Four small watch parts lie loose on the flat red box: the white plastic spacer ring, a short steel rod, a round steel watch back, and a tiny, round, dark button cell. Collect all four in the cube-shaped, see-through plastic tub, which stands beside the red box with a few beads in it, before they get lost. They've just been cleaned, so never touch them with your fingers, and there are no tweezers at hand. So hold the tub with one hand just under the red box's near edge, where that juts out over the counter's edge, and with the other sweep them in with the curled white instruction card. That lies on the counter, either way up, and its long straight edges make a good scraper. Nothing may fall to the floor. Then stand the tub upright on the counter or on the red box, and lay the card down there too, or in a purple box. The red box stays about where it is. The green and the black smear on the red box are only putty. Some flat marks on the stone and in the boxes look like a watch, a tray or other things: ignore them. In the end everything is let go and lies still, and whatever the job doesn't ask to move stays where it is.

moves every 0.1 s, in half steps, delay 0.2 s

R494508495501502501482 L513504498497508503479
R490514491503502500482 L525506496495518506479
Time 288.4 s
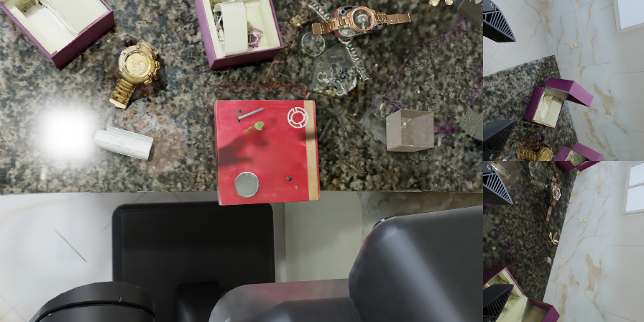C577 R658630287467557575592500540103e644641187 L435630284525558577594503467104e453639183

R479528481504506501485 L549514493488534510482
R469540475506508503493e410516448 L563520493484546515492
R457554467509510502500e369512432 L573526491480552517500e448436477
R456562457509514502500 L576526488480554517500e440426483
R441560457509514505500 L573528485480554519500
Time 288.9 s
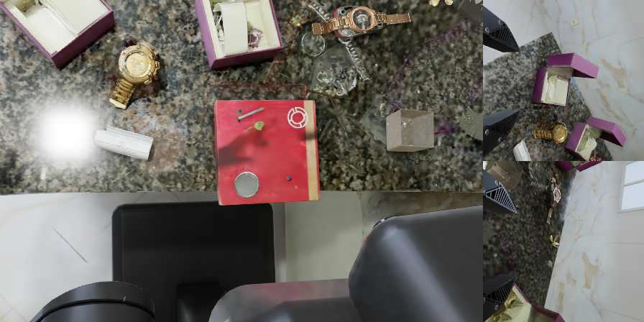C577 R653635284470553580593498536085e632641178 L446632283539566564582508443083e448634182

R441566443506520505500e474170285 L576530485478554518500
R426566435509526511500e487166351 L579530488478556518500
R413564432512530516500e482214410 L579530488480558519500e430416547
R402558430514534518500e478284456 L579534488480556519500e432410560
R395552434512532516500e475366483 L573540485480556519500
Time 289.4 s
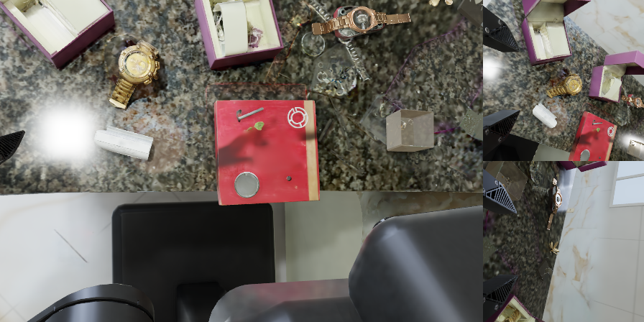C577 R640645280478542588596492528085e618608147 L465638280550582530544506411083e433618186

R394542450512524516500 L576544485478556518500
R405532465515520513500 L574546487480556519500
R425522475513518509500e487510499 L573546488481556518500
R434520480510516509500e499516501 L569544490481554518500
R448514488507510507500 L548534492485540516500
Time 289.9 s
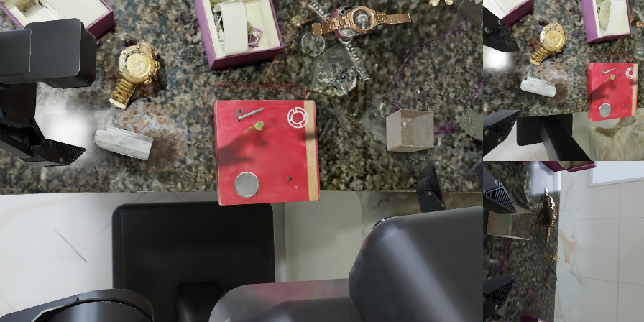C577 R618653269496527596600497505085e611584142 L484648277541591493497493400083e420597208

R463510490506506505500 L531526493491528513500
R484504496504504501500e513512501 L515514495495514506500
R496504499e523506502 L504506496497506503500
R494500500
hold
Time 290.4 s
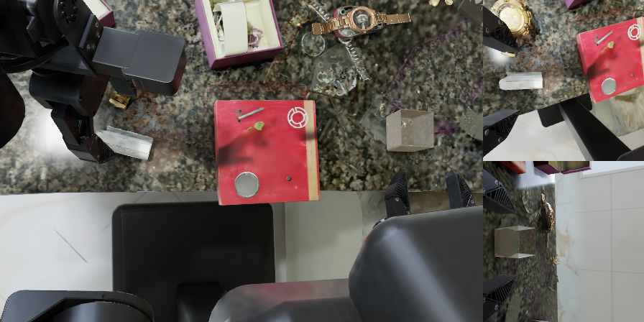C577 R609656266503522597600500497085e610587142 L494654276528593476473484405083e419581231

hold
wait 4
R501512511 L506514497500498500463
R501524520 L510528492500496500463
R500540535e543564512 L513540485499496499470
R501552544501502501500e555582520 L513544482499496499487
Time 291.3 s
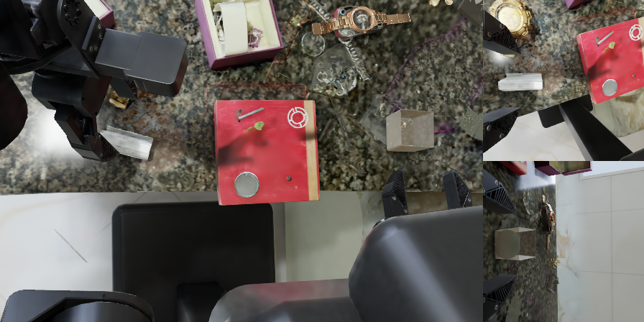C577 R609657267502522598600500498085e613590142 L494656276528593476473484405068e419581231

R494540546 L513542482
R498528541 L512538484
R502514537e545540522 L509532487
R500506533e559532524 L509530487
R492500520 L507518493
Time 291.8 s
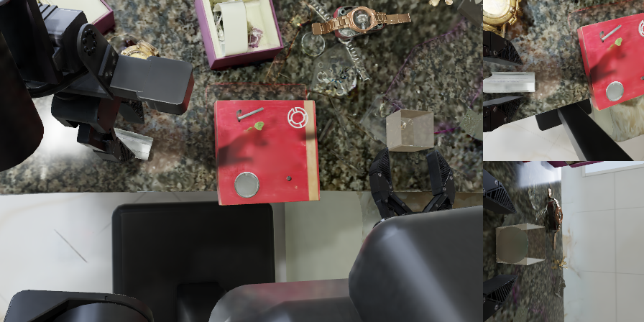C577 R609667277503522598600500496085e620605146 L497666273529593477476484404047e420582233

R496498507 L503506494
hold
hold
hold
R501500501499502501490 L500502500500500500489
R501500501499502501490 L500502500500500500489
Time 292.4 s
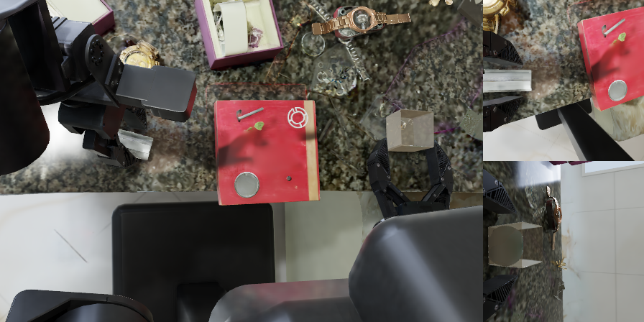C577 R609667280503521598600500497085e627608149 L498669272529593476475483405047e420582235

R500500500500500500460e527500509 L500502500500498500460
R500502500500500500460e529500510 L500502500500498500461
R496500502500498500460 L500502500500500500469
R500500500500500500460 L500502500500500500469
R500500500500500500460 L500502500500500500469
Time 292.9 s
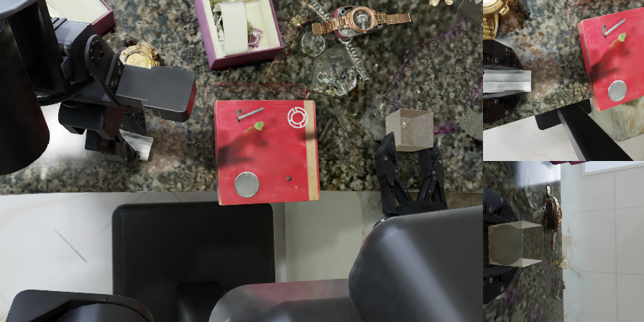C577 R609667280503522598600500497056e629608150 L499669272530593476476483404032e420582235

R501500499500500500460
hold
hold
hold
hold
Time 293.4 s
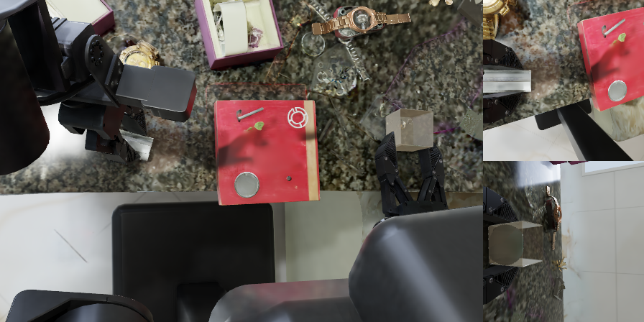C577 R609667280503522598600500497057e630608150 L499669272530593476476483404032e420582235

hold
R500484494 L500496500
R498468490 L500492500
R490470469500486500490 L500484500
R482480448499474499490e557432506 L501476501
R469496415497458497490e574418516 L500468503
R457502393499444499490 L500462503
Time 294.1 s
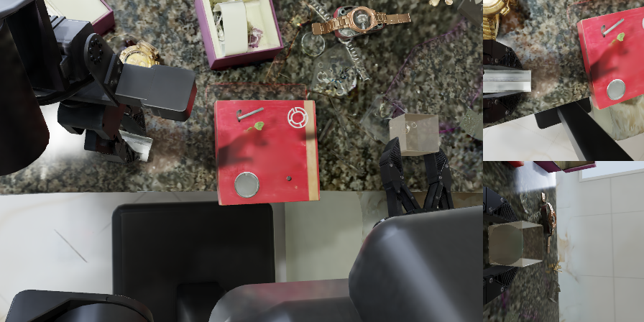C577 R607662276497521598600501503057e634601149 L498667272529592476476483405032e420582234

R456512382497440497490 L504462504
R456510382497440497490 L507464504503498500490
R453514395498442496490 L511466502503494500490
R452518407498446496490e540490531 L517468502503492500490
R441534440499448499490e534526531 L524474503504490501490
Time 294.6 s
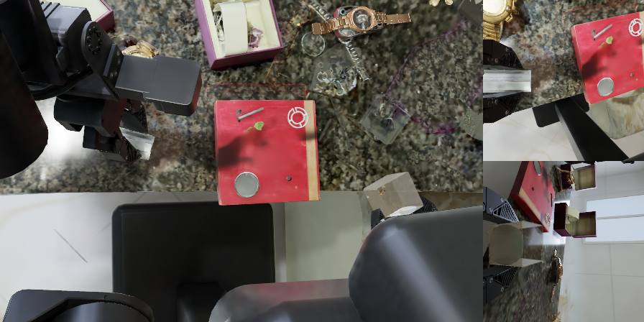C577 R595661250452521585587501549057e651587157 L499659271530592476477483404032e420580233

R429550468499452499490 L528476502504490501490
R413562491503450500490 L534480498506488500490
R399570498503446500490 L538482500506484500490
R390560505504454501490 L537486498504484501490
R383546507504462501490 L534488498506486503490
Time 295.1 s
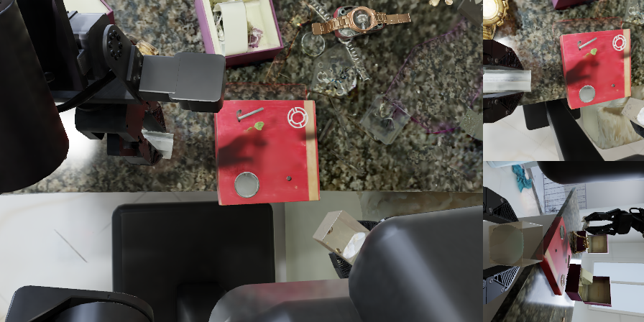C577 R577674237419523554556502583057e660596166 L506654271533593482489485402032e421575237

R380524504504478501490e454584494 L528492499504488501490
R381504508504492501490e435566470 L524492497504492501490
R408492509 L517494499503494500490
R437490507 L511496502501496501490
R469496504 L506498503
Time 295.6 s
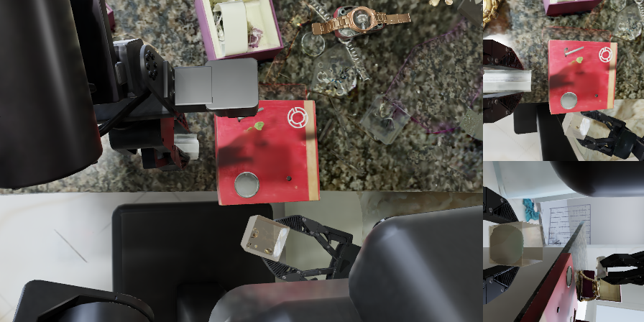C577 R549683236409523535536501593057e655616169 L514652270535593489501488401032e425569244

R489496503
hold
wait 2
R495500506 L514504499
R492500512 L530510497
R489498517 L559520494
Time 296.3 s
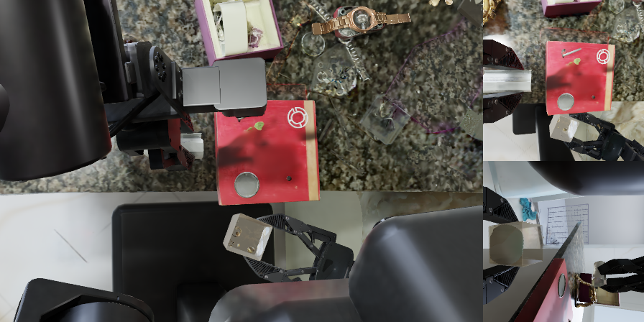C577 R543682237409522535536501593057e651619168 L516651270534593490503488401032e427568247

R488498522 L582530491500500500490
R490498520 L587534487
R494498516 L586534486
R496498513 L562532489
R498498511 L536532490
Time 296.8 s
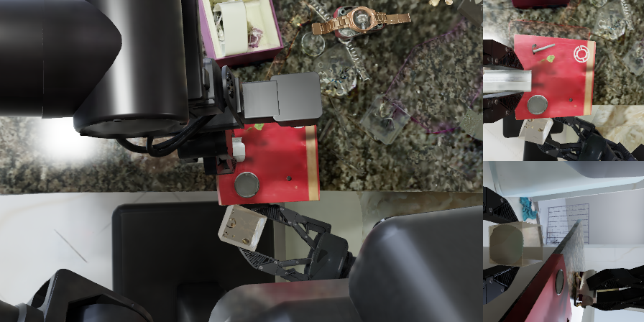C577 R541682241409522535536500593057e649622168 L533657269535593491505489401032e439563263

R498498511 L515528492
R498498511 L504524493
R499498507 L500514497
R499498504 L500506500
hold
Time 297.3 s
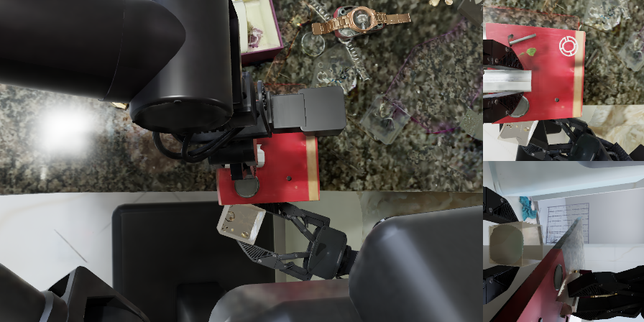C577 R541682243409522535536500593057e649623169 L540663268535593490503489401032e447564272

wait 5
L501502490
L501500482
L500500465
L500502449
L502500453
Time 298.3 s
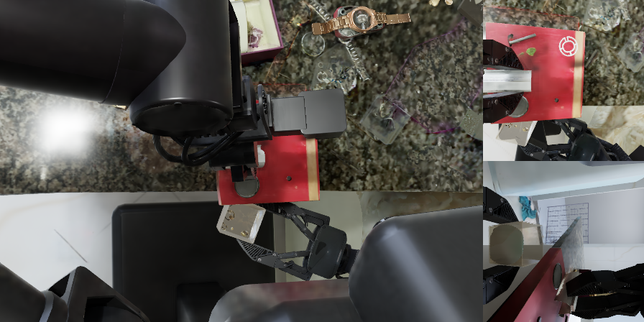C577 R541682244409522535536500593057e649624169 L540663267535593491504489401032e447564272

L501500452
L500500459
L500498465
L500486479
L500476492
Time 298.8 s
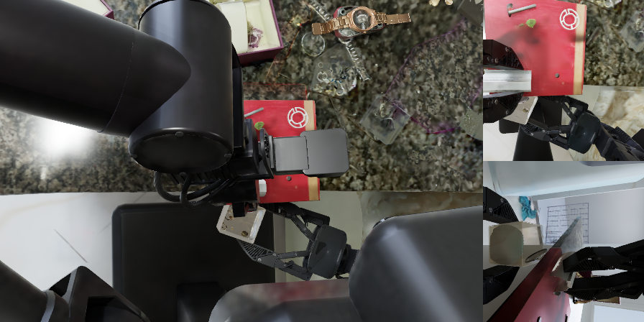C577 R541682244409522535536500593057e649624169 L540663256535593490504489401032e448564272

R503500500 L503480532
R504500498 L504490564
R506500497 L509494606
R508502497 L512496627
R511502497 L512498633
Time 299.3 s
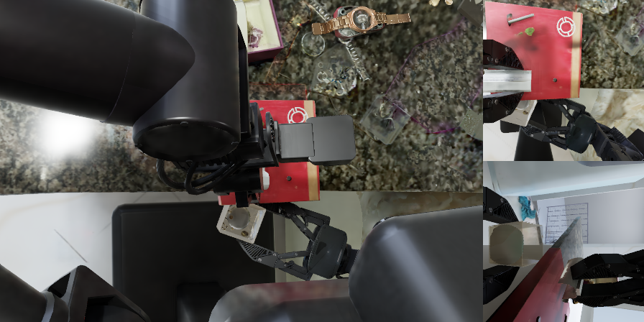C577 R541682244409522535536500593057e649623169 L541660262534593489503488401032e449562272

R513504498 L511500624
R511504499 L507506590
R510504501 L506512559
R509502502 L503522524
R507502501 L502526507
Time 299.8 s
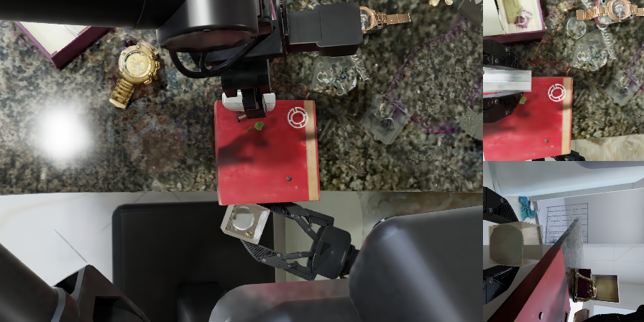C577 R543682244409522535536500593057e650623169 L543660291535593491503489401032e453562275

R506502500 L500518497
R504502498 L500508500
hold
hold
hold
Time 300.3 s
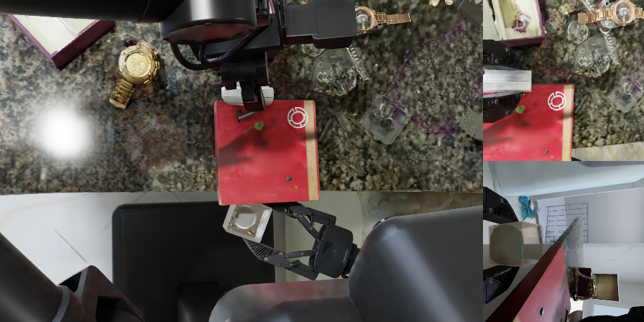C577 R543682244409522535536500593057e650622170 L543663292535593490503488401032e454564277

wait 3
L499502489
L502502477
L501502457
L500502441
L499502439
L499502439
L497502441
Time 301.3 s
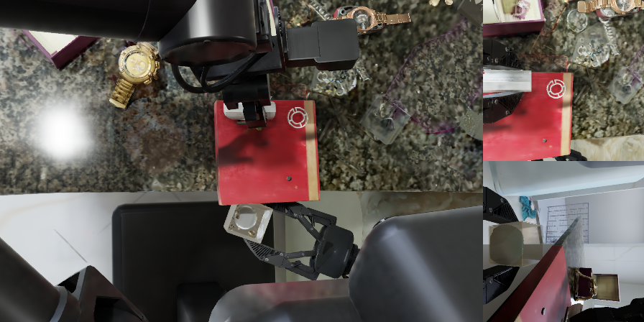C577 R544682244409522535536500593057e651622170 L544663285535593491504489401032e453564276

L499500439
L500500443
L500500443
L502500445
L502500445
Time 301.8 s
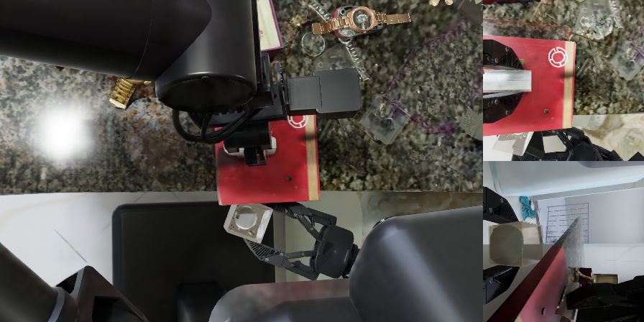C577 R544682244409522535536500593057e651622170 L544663272535593491504489401032e452564276

L500500446
L500500446
L500500446
L500500443
L499498453
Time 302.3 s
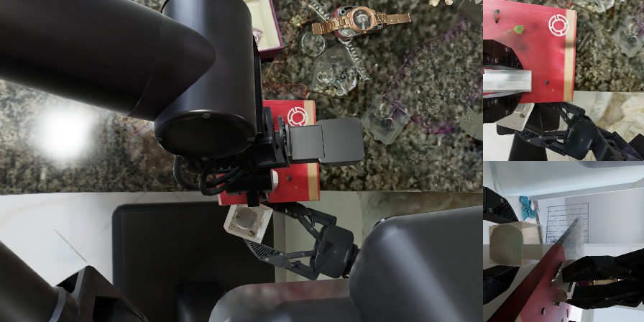C577 R544682244409522535536500593057e651622170 L545663259535593491504489401032e453564276

L500498462
L502486480
L501476490
R511500497 L521480522e510490504
R524500492 L535490542e525496514
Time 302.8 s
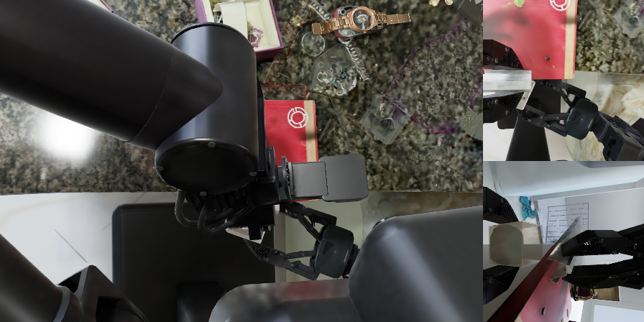C577 R544682244409522535536500593057e651622170 L545662250534593490504488401032e455563277

R545502492 L554496563
R559502497 L562500575
R551504500 L551506563
R537506501 L533512541
R524502503 L513518515
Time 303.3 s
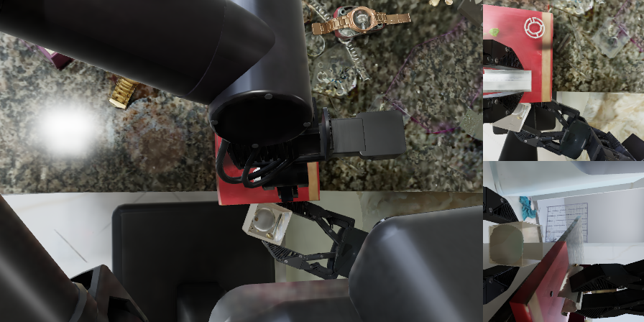C577 R553681243409522535536500593057e655618171 L556660263535593490504488401032e462561281

R520502505 L503524503
R510500504 L500516497
L499506499
hold
hold
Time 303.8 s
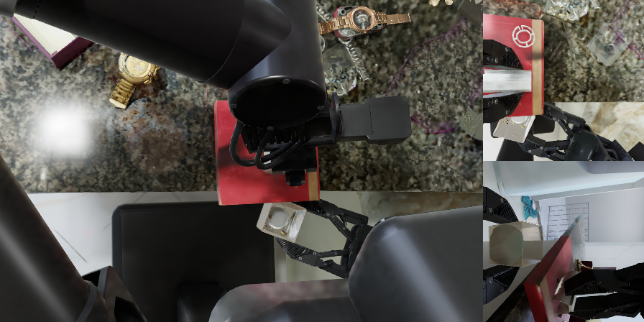C577 R558682244409522535536500593057e658616173 L558663266534593490503488401032e466564283

L501502501
L501504501
L500502500
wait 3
L499502489
L500502479
L501502460
L499502445
L499500442
L497500443
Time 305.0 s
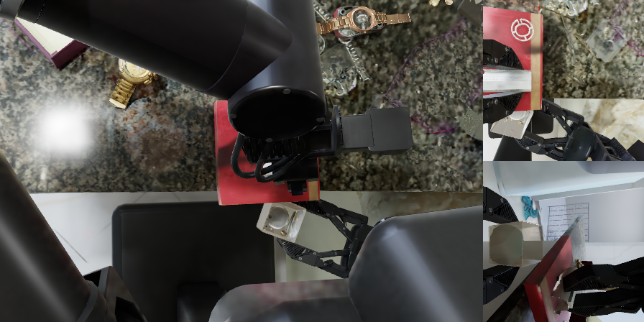C577 R558682244409522535536500593057e658616173 L559663262535593492504489401033e467564283

L499500453
L500498462
L500486476
L499476489
R501500499 L503478524
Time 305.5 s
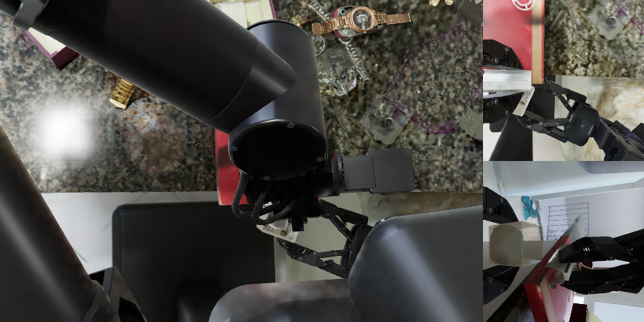C577 R558682244409522535536500593057e658616173 L559663252534593490504488401032e469564284

R504500498 L502486545
R508500497 L507492585
R511502497 L506496606
R513502495 L509496624
R513502498 L507496623
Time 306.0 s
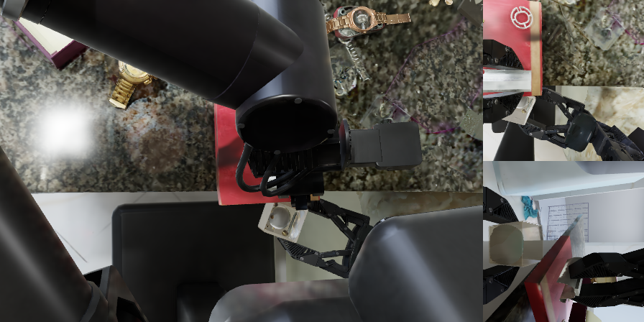C577 R559682244409522535536500593057e659615173 L559660262534593489502488401032e468562283

R513502498 L507496614
R511502499 L506498603
R510502498 L505506569
R508500500 L502514542
R508500500 L501520514
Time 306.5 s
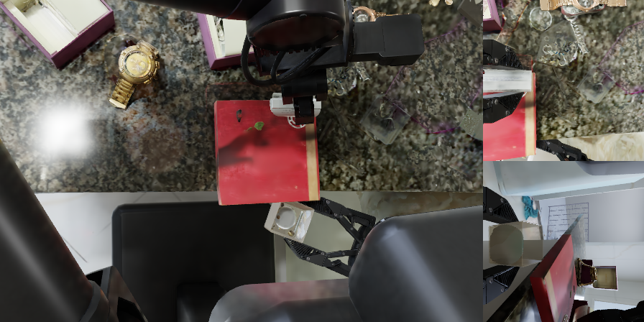C577 R561682244409522535536500593057e660614173 L561660290535593490503489401032e469563284

R508500500 L500520503
R504502498 L500514497
L501504499
hold
hold
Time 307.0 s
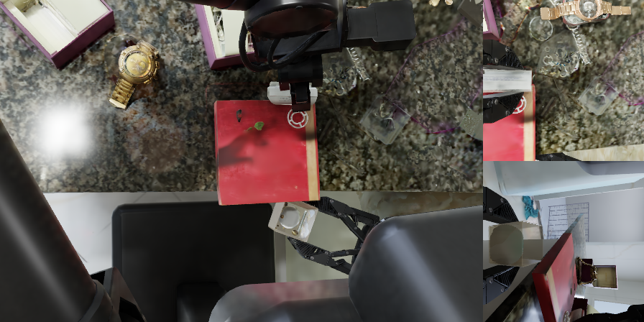C577 R563682244409522535536500593057e660614174 L561663293535593490503489401032e470565285

L501502487
L502500474
L502500453
L501502439
L500500438
L500500438
